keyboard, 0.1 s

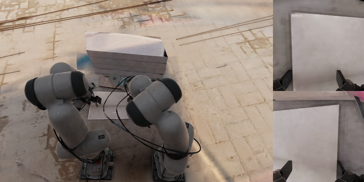R -20 1153 510, -38 92 2, 92 38 -4, 89. L -331 1160 519, 25 97 0, 97 -25 -3, 89. Camera 1172, 0 88 48, 100 0 0

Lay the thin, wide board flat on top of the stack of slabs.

R> a4 L> d4 x1
